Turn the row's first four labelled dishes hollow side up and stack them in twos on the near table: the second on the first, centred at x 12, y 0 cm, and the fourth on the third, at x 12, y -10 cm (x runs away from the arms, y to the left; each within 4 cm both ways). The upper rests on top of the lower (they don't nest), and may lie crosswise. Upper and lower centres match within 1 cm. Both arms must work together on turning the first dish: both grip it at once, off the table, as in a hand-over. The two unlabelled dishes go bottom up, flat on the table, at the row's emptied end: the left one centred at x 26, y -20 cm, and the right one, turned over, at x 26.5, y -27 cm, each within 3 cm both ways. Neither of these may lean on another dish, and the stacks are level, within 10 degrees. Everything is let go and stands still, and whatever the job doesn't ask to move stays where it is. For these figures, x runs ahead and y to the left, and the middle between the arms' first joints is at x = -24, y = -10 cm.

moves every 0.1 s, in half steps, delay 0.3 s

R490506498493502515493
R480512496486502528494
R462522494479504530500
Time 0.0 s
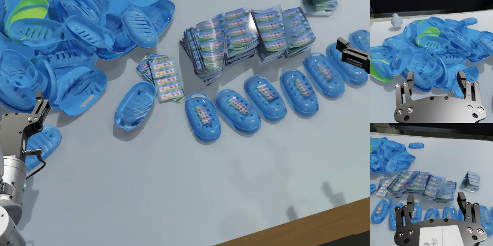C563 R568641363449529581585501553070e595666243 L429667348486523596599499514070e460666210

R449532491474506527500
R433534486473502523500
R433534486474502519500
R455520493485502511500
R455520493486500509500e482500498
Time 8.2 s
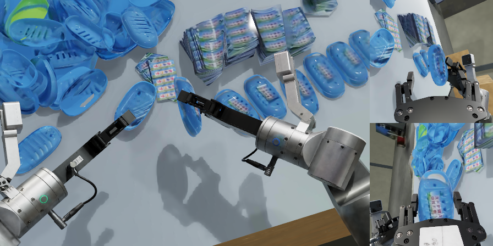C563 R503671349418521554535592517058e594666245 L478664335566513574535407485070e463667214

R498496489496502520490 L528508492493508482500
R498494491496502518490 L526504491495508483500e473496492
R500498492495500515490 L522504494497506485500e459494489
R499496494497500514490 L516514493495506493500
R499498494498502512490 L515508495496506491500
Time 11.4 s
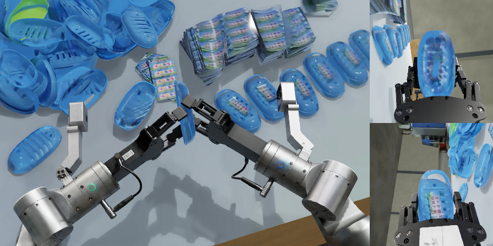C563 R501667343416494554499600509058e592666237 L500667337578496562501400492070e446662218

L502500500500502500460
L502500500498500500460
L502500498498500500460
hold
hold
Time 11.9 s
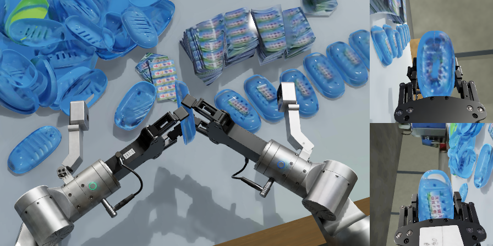C563 R502667344416494554499600509057e592666237 L500667338579496562501400492059e444661218

hold
hold
R500500500500500500514
R500500500500500500507
R500500500500500500505
hold
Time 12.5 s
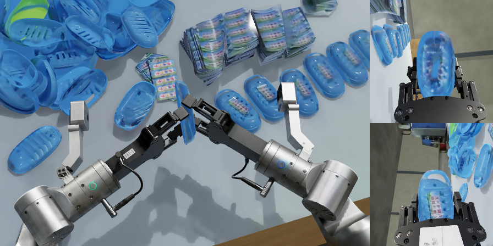C563 R502667343416494554499600509058e592666237 L500667337578496562501400493059e444661218

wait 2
R504502499 L495500497
R507502497 L491500494
R518502493502498492500 L481504486500500508490
R525504489503496484500 L473504480501502516490
R532506492507494475500 L468506475501502527490
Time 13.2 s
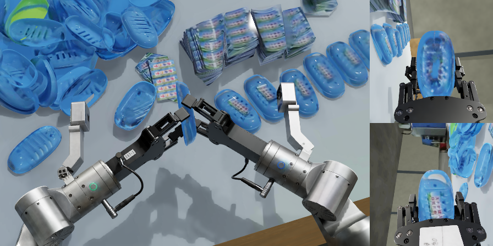C563 R502667343416494554499600509064e594666237 L500667337579496562500400493059e443661217

R532508494509490469500 L468508475501504535490e445474478
R533506501509488465500 L469508471500504537490e442468482
R532504505512490464500 L471508472500504537490
R531502509511490466500 L473506472500506537490
R531506510511488466500 L473508472500506537490
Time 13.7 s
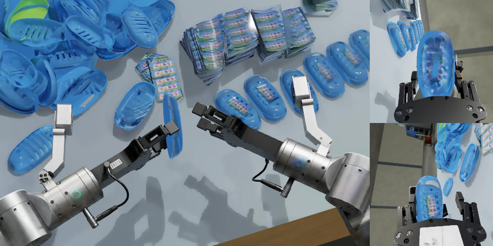C563 R508670341413512548521597515064e601664239 L493669331579515559524403493059e435657213

R530506514511488466500 L471506473500504537490
R529508518512490464500 L471508472500504537490e456464487
R527506520511490466500 L473508472501504535490e453460488
R523508517511488466500 L476512470500506537490
R523510519511488466500 L478510471500506537490
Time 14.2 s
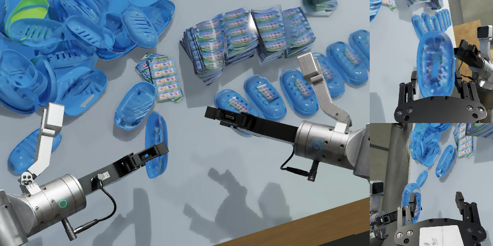C563 R516672343416536541548583526064e610660248 L487672323573540556553416492059e425650209

R522510521511488466500 L475510472500506537490
R522510523512490464500 L476512470500506537490
R520512523512490464500e526462561 L478514471500504537490
R518512522509488465500e530456563 L479514471500506537490e472464498
R522516523510488463500 L479514471500506537490e471464502
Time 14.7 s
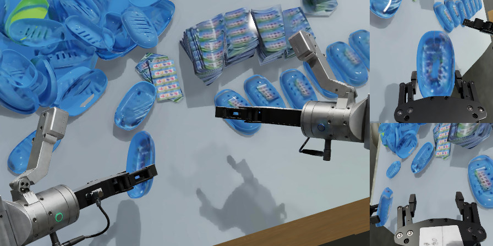C563 R522676347427558537569561539064e614655260 L481675315558562553577437489059e417643207

R518514522511488466500 L477516475500506537490
R516516522511488466500e507464555 L481518474501506535490
R514518521509490467500e507460555 L483520476501504535490
R514514519509492469500 L486518479500504531490
R508510512506492479500 L493512484500504520490e488482510
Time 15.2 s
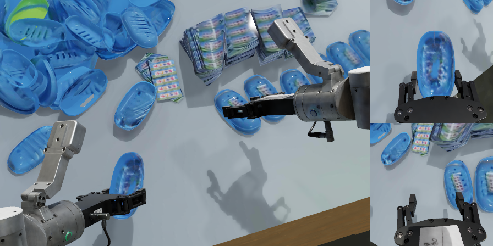C563 R526681352445575536579534552064e617647273 L475680308537578550593466485059e413637207

R502510511506494483500e502474531 L496510491501504516490e487482514
R503512507504496482500e506468532 L489512494500504518490
R507510508505496485500 L493512494501502516490
R505508507505496487500 L497510495501502515490
R505508505502496488500 L499508496500502512490e495492513
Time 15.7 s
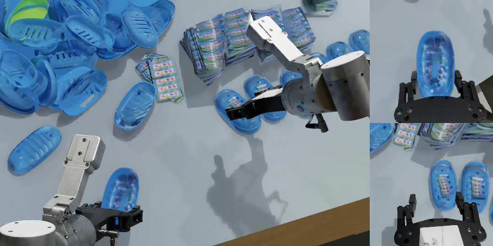C563 R529684355459583538581513558064e617641282 L472684304521585549597486483059e411636209

R499508504503494486500e501472527 L498508498501502515490e494492519
R501510504506494483500e502466531 L496510501501502516490
R505504505504498489500 L500506500500502510490
hold
hold
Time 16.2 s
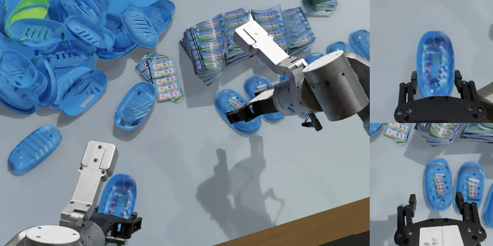C563 R529687356468586539579501562064e616637286 L471687303510587549598499481059e412636212

hold
hold
R496508507 L498502502
R489516514 L498506502
R482530517e486488519 L500514502
R477538520e483486523 L500518500
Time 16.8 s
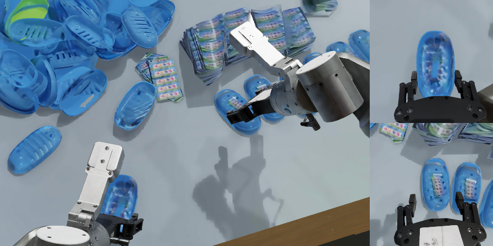C563 R530687357469587540579500561064e615635289 L472687303509587549598500481059e412636213

R488538516 L500520498e491488502
R490534510 L498520498e491486504
R495524503 L492518500
R498516500 L496520499
R493508496e500488508 L496520499
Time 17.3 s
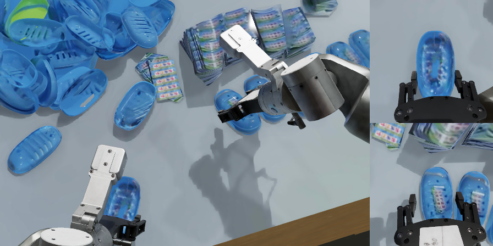C563 R526696361469586540579500561064e612634292 L472691303510587549598500480059e412636214

R488506491e500486510 L498520498
R496502497 L498518498
R502504500 L500516498
R504506501 L500510498
R504506503 L500506498e495492505
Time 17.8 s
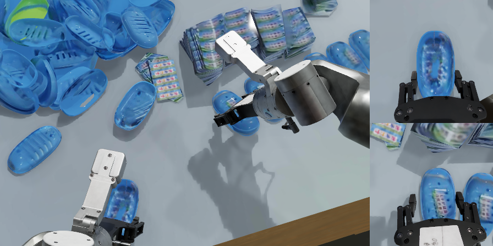C563 R524698360469587540579500561064e612633293 L471695303509587549598501481059e411635214

R502504500 L500504500e495490505
L496502501
R500502500500500500460e503488507 L496502501500500500514
R500502500500500500460e503488507 L496502499498500500512
R502500500500498498460 L494502501500500500510
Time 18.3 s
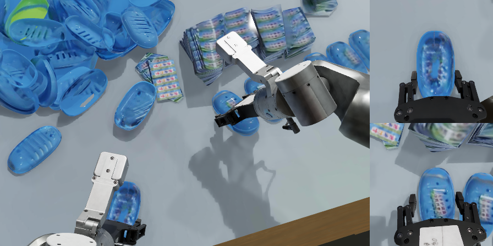C563 R525699360469587540579500561064e612633293 L472696303510587549598500480059e411635214

R502500500500500500460 L496500501
R502500500500500500460 L494500501
hold
hold
R498496498 L498494500
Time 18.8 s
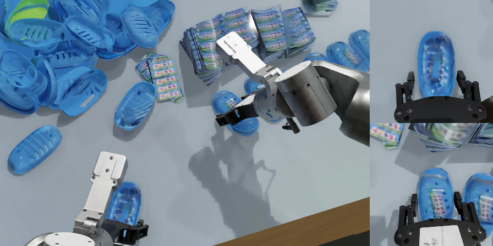C563 R525699360469586540579500561058e612631294 L472696303510587549598500480069e411634214

R498492498 L498486500
R498480498496500507490 L499472504
R496468499495502515490 L500464508
R496462501493506523490 L503462513502498492500
R493464496490508531490 L507462514501498484500
R495468495487508532490 L505462515501496474500
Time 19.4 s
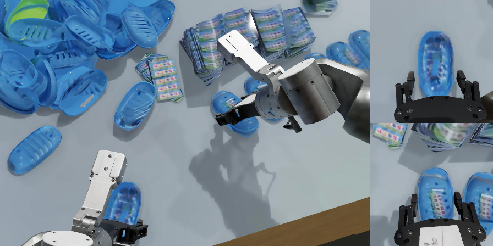C563 R525695360465586538579505561058e614630293 L472693303510587548598500480069e410633214

R495468495487508532490 L505462517503494466500
R491468492487508534490 L500468520503492464500
R489470492487508532490 L502474519501492464500
R488472489487508532490 L504478521500492463500
R484472487487508532490 L503478523500492463500
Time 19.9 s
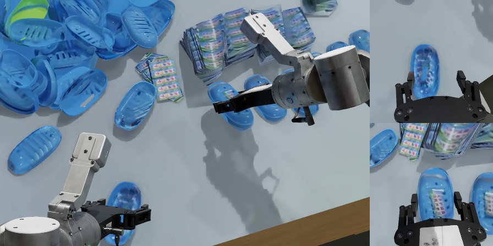C563 R522686358443576532577535553058e621629289 L476683307531581550595474482069e408630211

R484476487487508532490 L505480526500492463500
R482476486487508532490 L507482526500492463500
R483478484487508532490 L509484526501492464500
R481480482487506534490 L513486527502494462500
R479482481487506532490 L515488528500494461500
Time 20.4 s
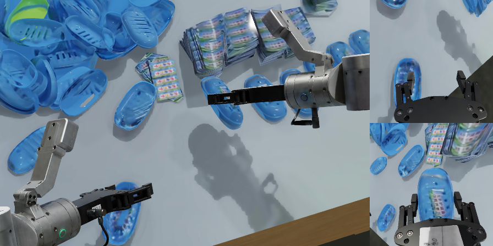C563 R517679355425559528565563542058e625630284 L479676312555566552581443487069e407628208

R481484484487508532490 L512488529500492463500
R477484481487508534490e497530473 L514488530500494461500
R476486479485508534490e494534472 L514490530500494461500
R475486481485508534490 L514494530500492461500
R475488481487508532490 L516492530500492461500
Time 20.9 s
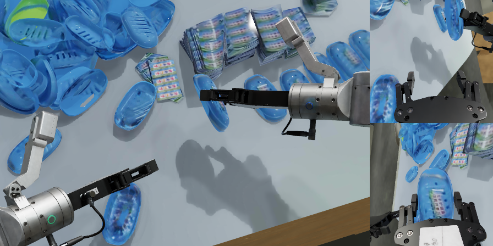C563 R511673351411537528545584531058e626633279 L484672319572542556556418489069e410633208

R475490481488508530490 L517496528500494463500
R477492481488506528490 L513496527501494467500
R482494486492504521490 L508500520499496477500
R486498489492504517490 L509500514498498481500
R489496492492504517490 L510500512500498482500e525526505
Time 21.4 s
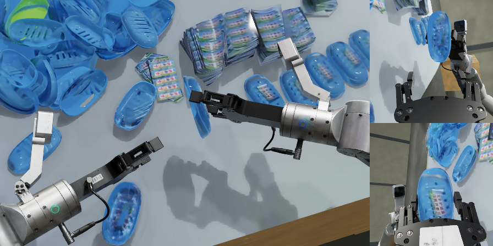C563 R505669347406514532520596518058e624640274 L488669326579516560527404491069e416641212

R489498492493502515490 L508502512500496482500e525526505
R489496494495502513490 L506502511499496484500
R491496494496504511490 L504500511500498488500
R493498494493504513490 L504500509499498485500
R491496494492504517490 L504500509500498482500
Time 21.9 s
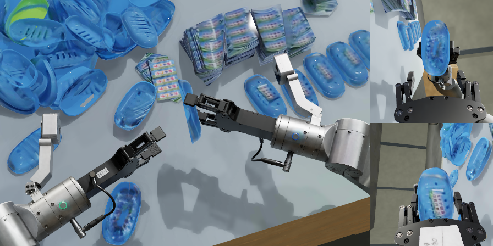C563 R502667345406503533507599513058e622644271 L490668329579504561511401491069e421647214

R493498496496502509490e486518487 L505502505500498488500
L502508500
L500504500
hold
hold
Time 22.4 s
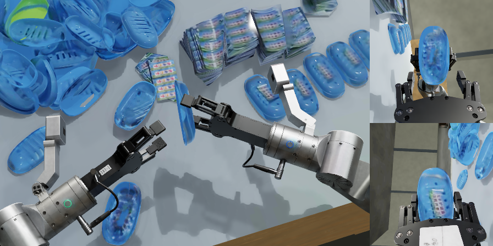C563 R501667344407496536499600509058e620648269 L491667331578495562501400491069e424649215

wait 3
L509502506
L516500512
L529496518
L536494524504500501500
L534492521
L527494520
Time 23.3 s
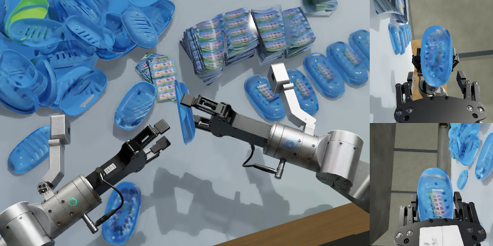C563 R501667344407496536499600509058e619648269 L494668333578496563501400491069e426650217

L518496514
L511496508
L505498505
L502498502
L500498500500502500460
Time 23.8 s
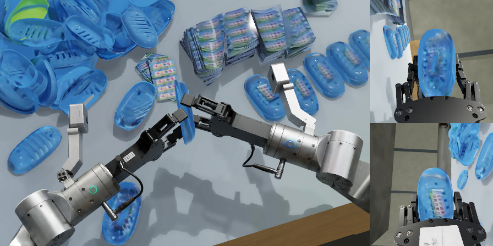C563 R501667344407496536499600509058e619648269 L500667337578495563501401490069e429652221

L500498502500502500460
L500498502502500500460
L500500502502500500460
L500500502500500500460
R500500498500500502514
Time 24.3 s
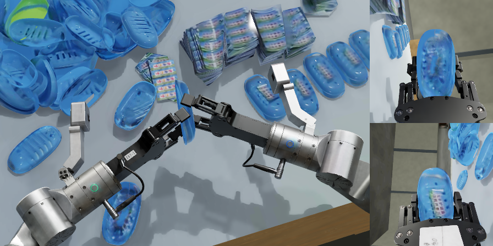C563 R501667344407496536499600509058e619648269 L500667337578494562501401490058e429652222

R500500498500500502506
hold
hold
hold
hold
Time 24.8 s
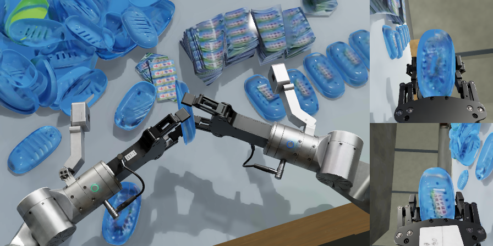C563 R501667344407495536498600509064e620648268 L501667337578494562501401490058e429652221

R506500499 L495498497
R513502497 L491500492
R527504497502500490500 L485502485500500508490
R537504498506498483500 L478502477501502516490
R544502503510496473500 L475502472500504529490
R546508505511496466500 L476504470499504536490
R544504513512496464500 L478500469500506539490
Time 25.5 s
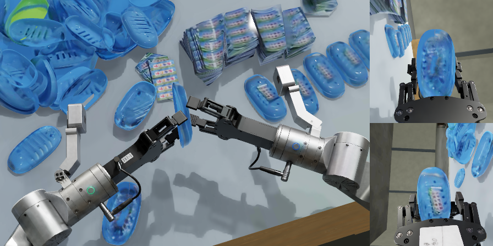C563 R505668343406500535504599510064e623644268 L498668335579499562507401490058e426650219

R544504515512496462500 L478498469502506539490
R543502519514496462500 L478498469502506539490e472474478
R541502521514494464500 L480500467500506539490e476476479
R540504523512494464500 L482502468500504537490
R540504525512496462500 L485502466500506539490
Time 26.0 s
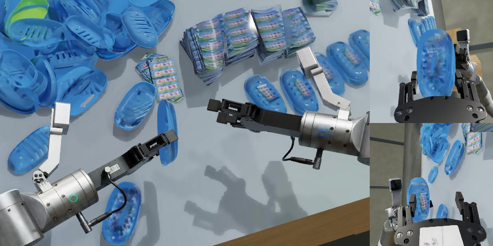C563 R516671345410528532536591519064e631634270 L492670327577527558540409490058e417643214

R537506526514496462500e502486511 L485502466500506539490
R535506526514496464500e498492512 L487502467502506539490
R535504528511496466500 L489506463500506539490
R535506528512494464500 L489506463500506539490
R535508530514496464500 L491506463500508539490
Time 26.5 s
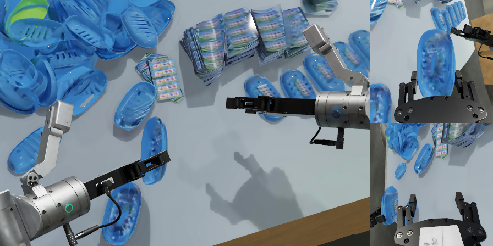C563 R527675350423555533563572529064e634628274 L487672319564553555569428489058e412636211

R532510531514496464500 L491508465500508539490
R531512529512494464500 L492508468500506537490
R528512530512496464500 L495510466500506537490
R526512530511496466500 L497514467499506536490
R521512525510496471500 L501514474500506531490
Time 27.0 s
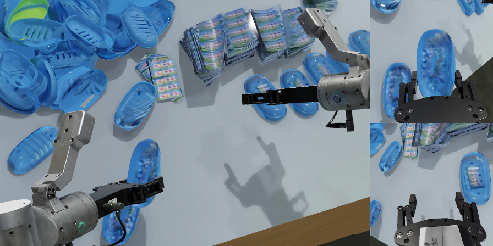C563 R536679356444575536581543539064e631626279 L483675311543574552589457487058e410633212

R516510520508498479500 L506508481499506522490
R512510513506498481500 L503508486500506518490
R510512510506498483500 L504510491501504516490
R506510511505498485500 L504510491499504516490
R506510509503498486500 L506508491499504514490
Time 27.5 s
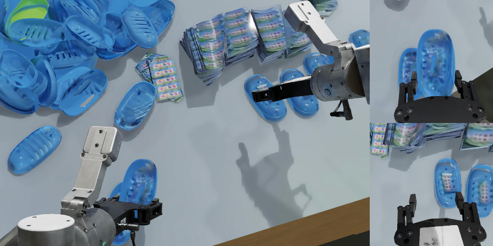C563 R542683361463583540588518544064e627627284 L481679305524583550597482483058e411634216

R504506509504498489500 L504506493500504512490
R505502507504500493500 L505504495501502506490
R504506503504500491500 L505504497500502508490
R503508505505498487500 L502508498499502514490e503494527
R500506502502498488500e493490515 L507506497500504510490e497488526
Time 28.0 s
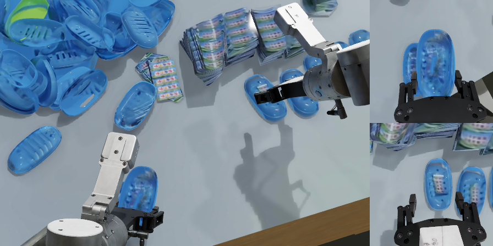C563 R543686363471586543589507546064e624628286 L481681304515586549598493482058e412636220

Re498486510
R503498505
R505498505
R504498503
R503498505
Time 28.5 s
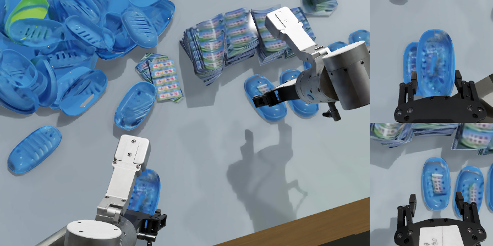C563 R543687363477587544588500547064e622628288 L481682303510587549598500481058e412635223

R503498505
R504498503
hold
R502498502
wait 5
R496508509 L488504500
R492516517 L476508499
R487532524 L460522496
R486544530 L452534496
R488546520 L460540494
R493540513 L473538494498496502490
